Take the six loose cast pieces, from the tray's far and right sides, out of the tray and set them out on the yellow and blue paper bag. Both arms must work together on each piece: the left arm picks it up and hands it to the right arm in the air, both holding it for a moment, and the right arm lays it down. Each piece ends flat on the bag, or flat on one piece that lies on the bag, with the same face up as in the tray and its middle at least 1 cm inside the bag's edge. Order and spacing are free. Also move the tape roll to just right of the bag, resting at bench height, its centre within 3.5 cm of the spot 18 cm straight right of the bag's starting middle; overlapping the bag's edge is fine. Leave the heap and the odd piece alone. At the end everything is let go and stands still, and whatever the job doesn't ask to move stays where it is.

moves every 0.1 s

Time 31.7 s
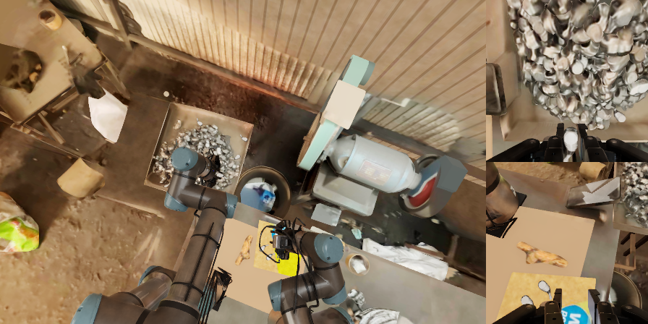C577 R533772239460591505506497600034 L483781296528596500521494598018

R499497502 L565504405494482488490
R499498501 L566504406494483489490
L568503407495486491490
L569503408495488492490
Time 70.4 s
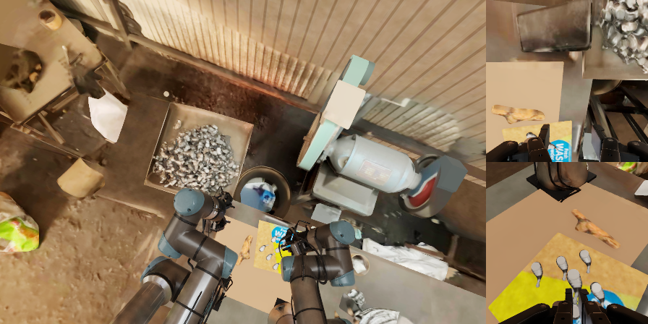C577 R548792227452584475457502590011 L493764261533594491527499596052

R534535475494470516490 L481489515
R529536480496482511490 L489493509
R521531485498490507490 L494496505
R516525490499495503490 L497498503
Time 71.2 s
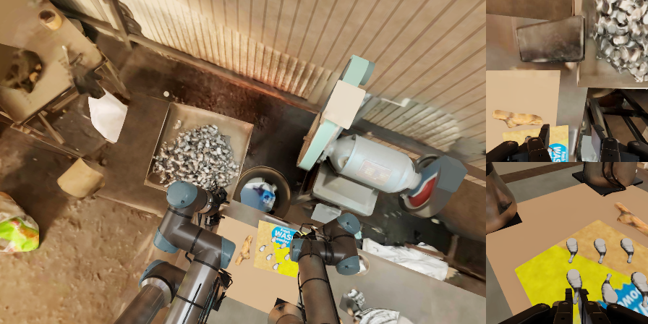C577 R557803221449577461439499579010 L489762264533594491527500596052

R501502499
hold
hold
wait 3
R500500500500500500523
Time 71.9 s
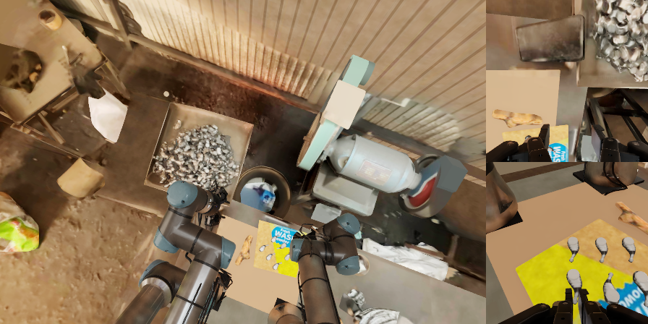C577 R557804221449577461438500579010 L489762264533594491527500596052

R500499500500500500523
R502492501500500500523
R504485503500500500523
R507472506500501499517
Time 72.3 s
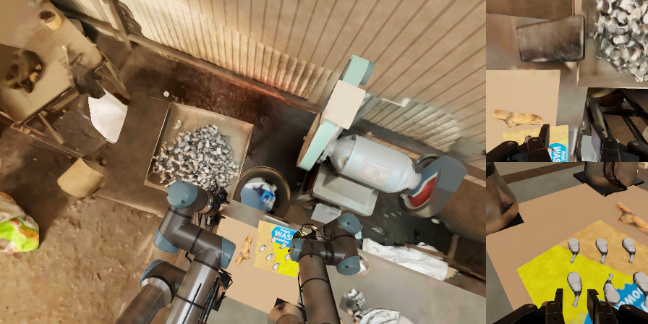C577 R557803221449577461438500579032 L489762264533594491527500596052

R510461508501502497500
R516457509502504494500
R521456508503506491500
R530460507504507488500
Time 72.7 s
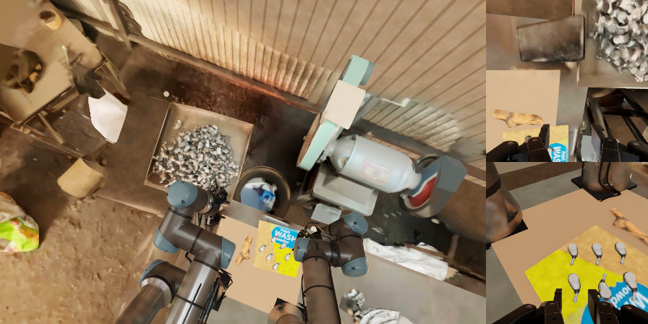C577 R561793223452579463441502580033 L489762264533594491527500596052

R537465506504509486500
R548471504505511482500
R556476502507513479500
R567482501509517475500
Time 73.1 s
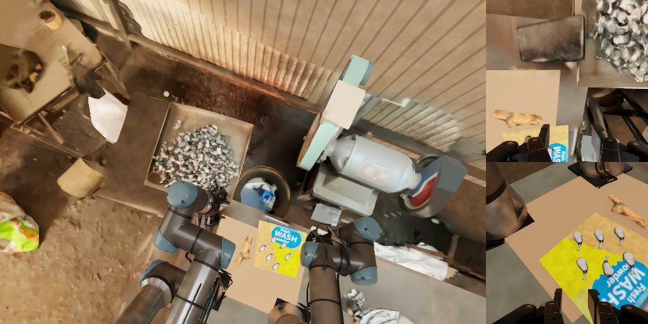C577 R571786223461587470448506585033 L489762264533594491527500596052

R576487499511519472500
R589493498514523469500
R600497496516527467500
R604502495517526469500
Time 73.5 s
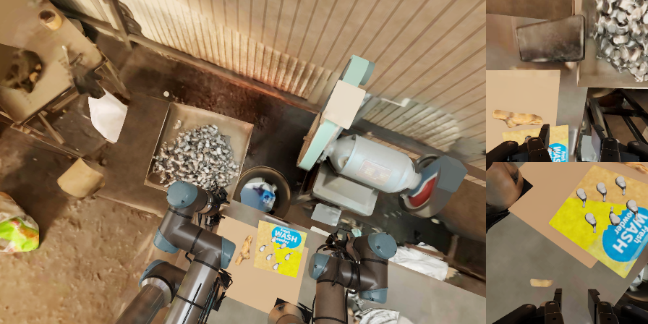C577 R592784223480597485466507594033 L489762264533594491527500596052

R605504494517525472500
R593508494513518480500
R581512494509513486500
R560518495506508492500
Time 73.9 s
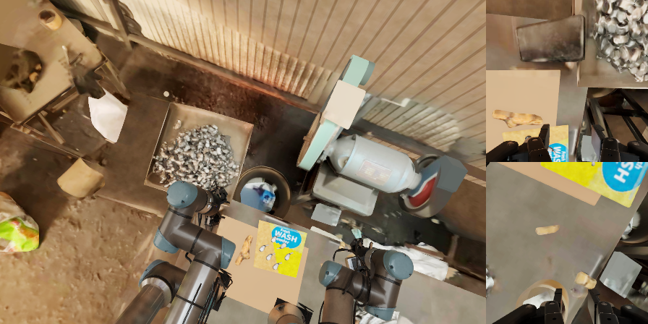C577 R615786222497600499483501599033 L489762264533594491527500596052

R543523496503504495500
R527525498502502498500
R515526498
R508520499
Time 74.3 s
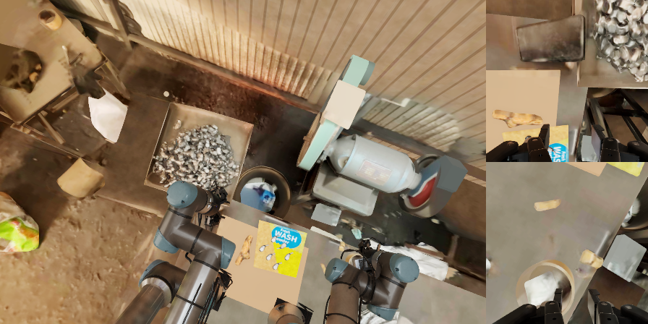C577 R623792221500600501486499599033 L489762264533594491527500596052

R504513500
R502508500
R500504500
hold
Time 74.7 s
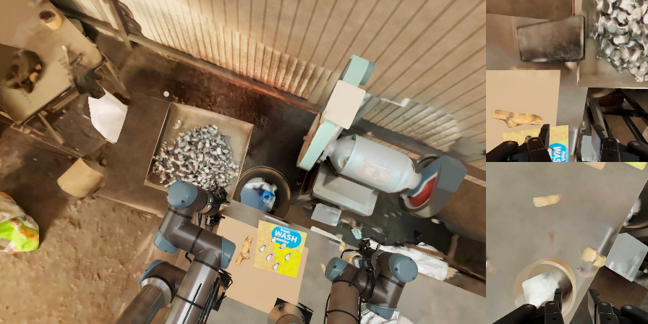C577 R624794221500600501486499599033 L489762264533594491527500596052

hold
hold
hold
hold
R501503501500500500489
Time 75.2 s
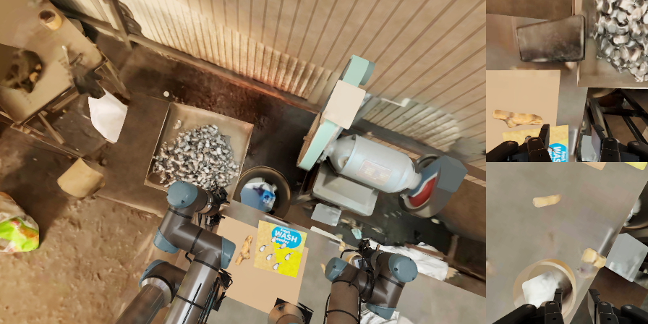C577 R624795221500600501486499599033 L489762264533594491527500596052

R502507502500500500489
R502510503500500500489
R502513502
R501515501
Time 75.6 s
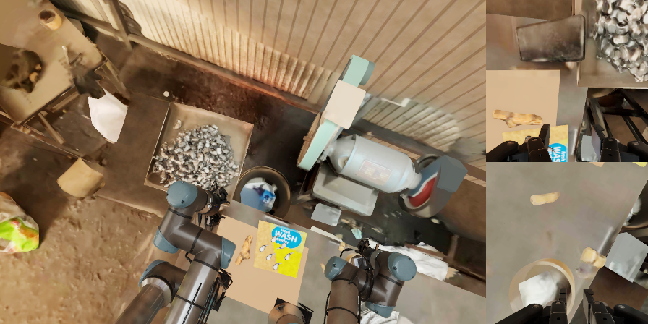C577 R624796221500600501486499599022 L489762264533594491527500596052

R501516501
R501516500
R501516500
R500513500
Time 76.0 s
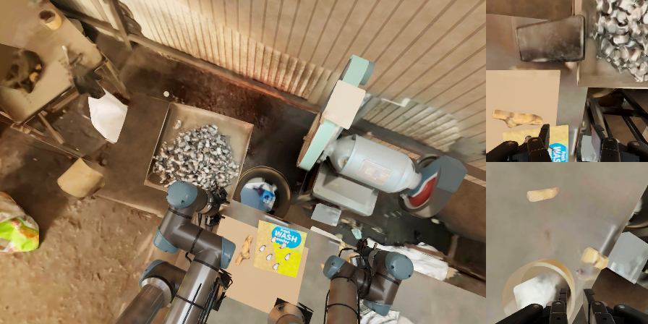C577 R624800222500600501486499599022 L489762264533594491527500596052

R500509500
R500506500
R500503500
hold
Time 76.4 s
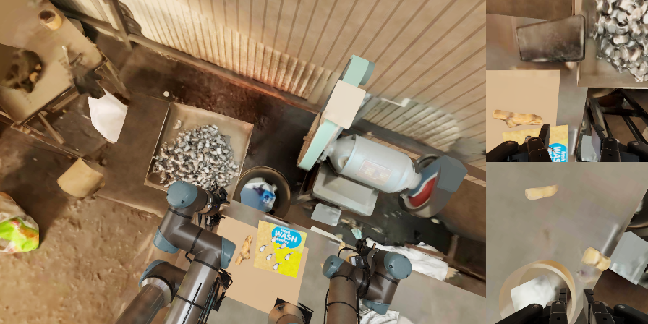C577 R624802222500600501486499599022 L489762264533594491527500596052

hold
hold
R500500500500500500478
R500500500500500500478
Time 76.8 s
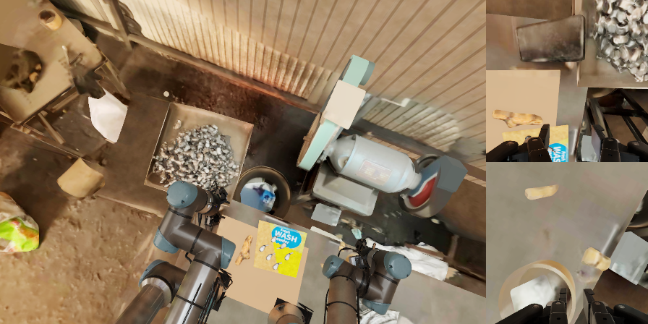C577 R624802222500600501486499599022 L489762264533594491527500596052

R500500500500500500478
hold
R500500500500500500489
R500500500500500500495
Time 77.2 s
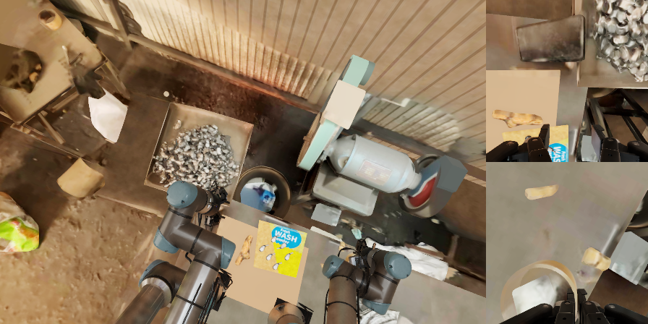C577 R624802222500600501486499599006 L489762264533594491527500596052

R500500500500500500495
R500493500500500500495
R500486500
R499471499
R499458500
R493454498
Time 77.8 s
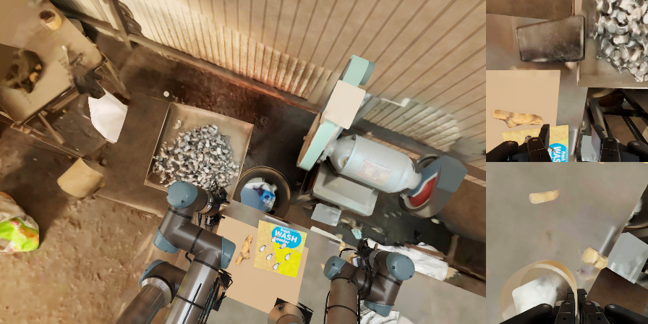C577 R624799221500600501486499599006 L489762264533594491527500596052

R488455496
R477462492
R467469488
R453479483
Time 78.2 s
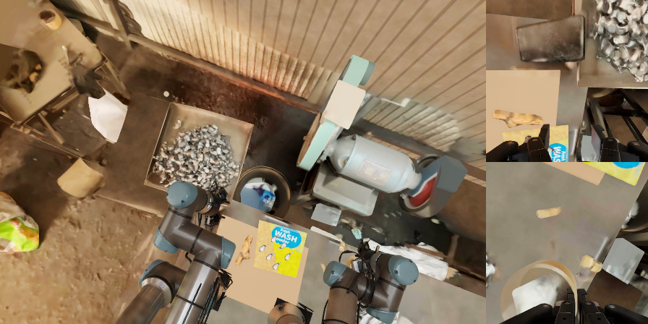C577 R619787220500600501486499599006 L489762264533594491527500596052

R441488478
R426495472
R415499468
R415503467
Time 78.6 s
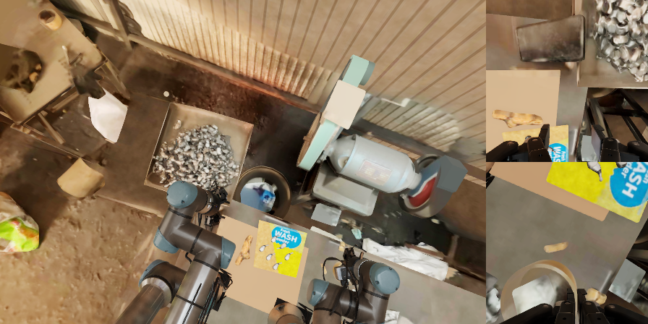C577 R602785214500600501486499599006 L489762264533594491527500596052

R418506468
R431512472
R442516476
R459525483
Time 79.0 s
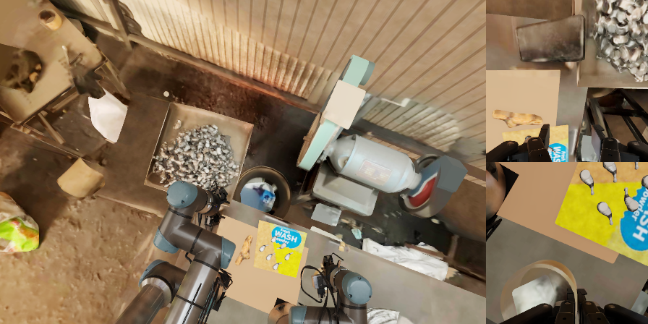C577 R584787208500600501486499599006 L489762264533594491527500596052

R472532488
R484538493
R491542497
R497536505
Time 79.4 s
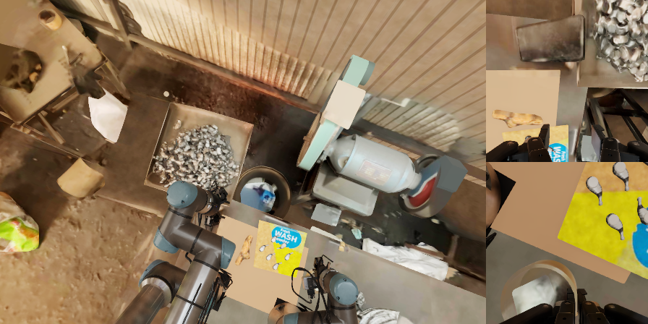C577 R579796206500600501486499599006 L489762264533594491527500596052

R501529512
R503519515
R504512517
R504507515
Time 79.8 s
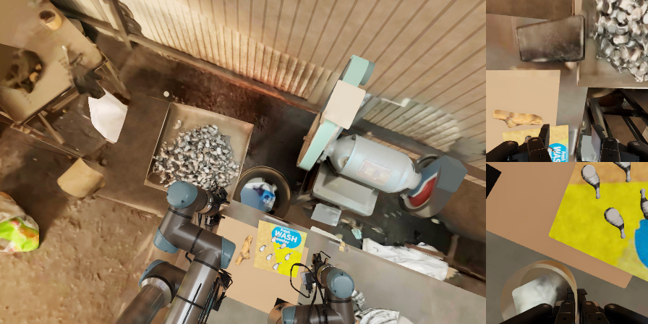C577 R579802209500600501486499599006 L489762264533594491527500596052

R503503513
R502501510
R501500506
R501499504
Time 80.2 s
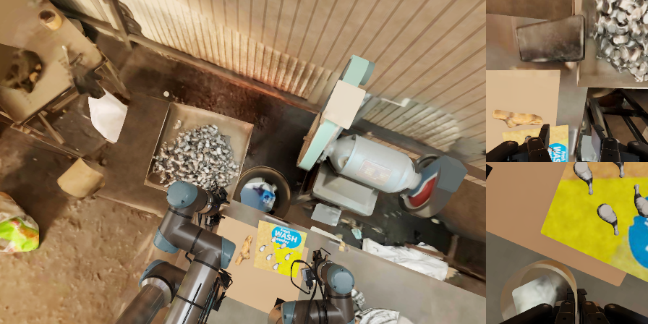C577 R580802211500600501486499599006 L489762264533594491527500596052

R500499502
R500499502
hold
hold
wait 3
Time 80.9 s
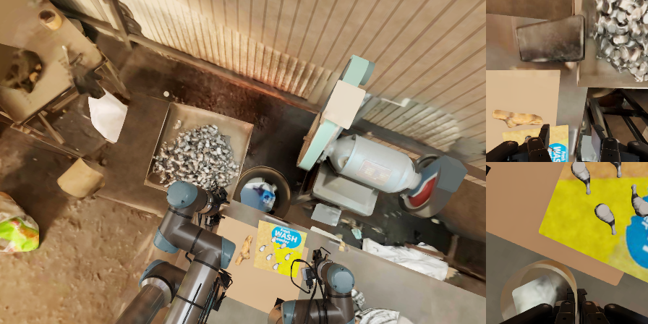C577 R580802212500600501486499599006 L489762264533594491527500596052

R500500500500500500518
R500501499499500500518
R500494499499500500518
R500486499500500500518
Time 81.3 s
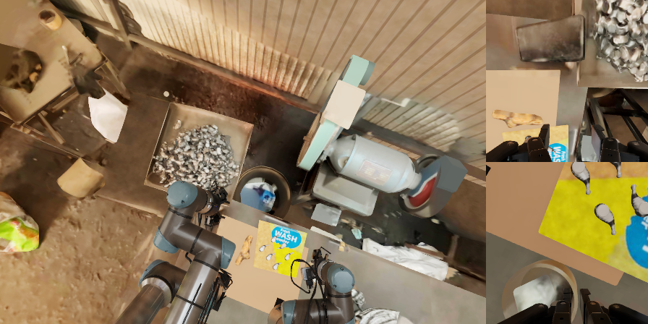C577 R580802212500600501486499599019 L489762264533594491527500596052

R501472499500500500510
R501459500
R503451501
R506446502
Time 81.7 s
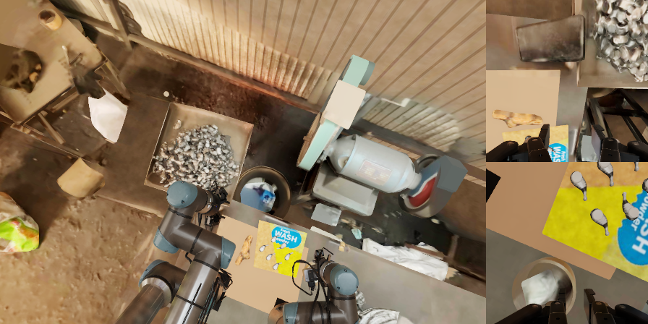C577 R580793212500600501486499599024 L489762264533594491527500596052

R510446503
R513446504
R518447506
R521447508
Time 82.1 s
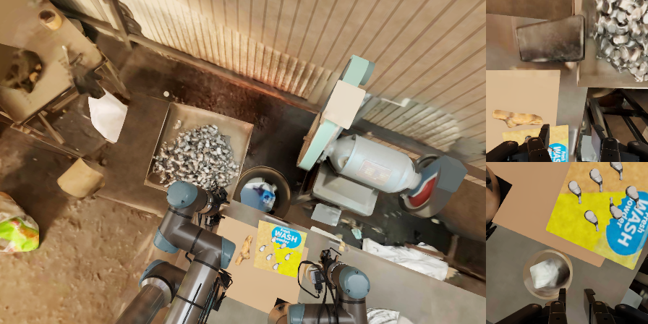C577 R583780213500600501486499599024 L489762264533594491527500596052

R520455508
R518463507
R512476504
R508486502
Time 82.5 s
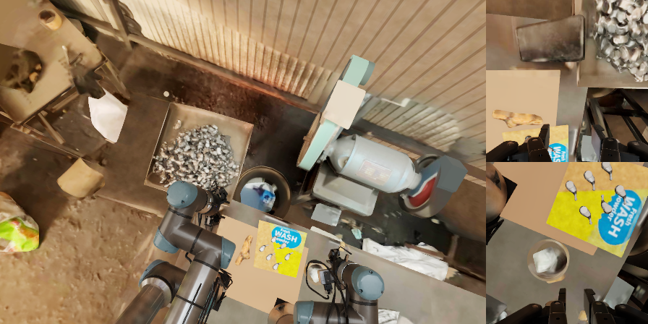C577 R587771215500600501486499599024 L489762264533594491527500596052

R504493501
R502497500
hold
hold
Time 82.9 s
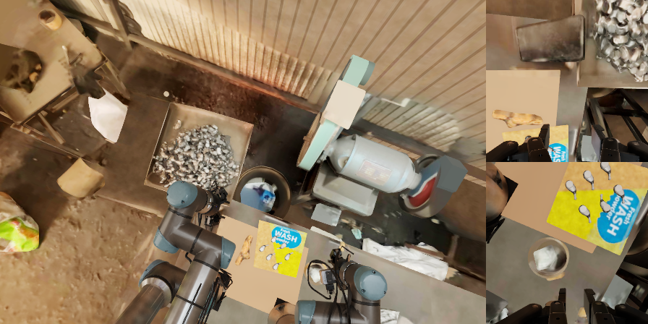C577 R588770215500600501486499599024 L489762264533594491527500596052

hold
hold
hold
hold
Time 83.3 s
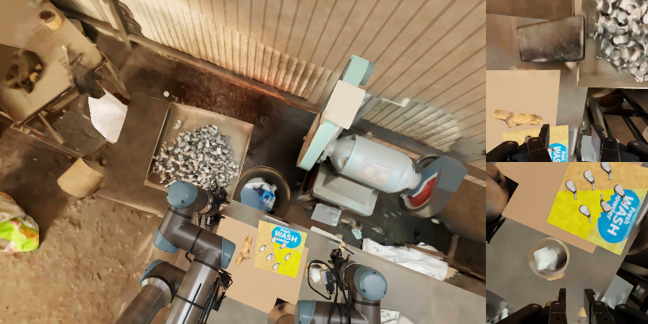C577 R588770215500600501486499599024 L489762264533594491527500596052

hold
hold
hold
hold
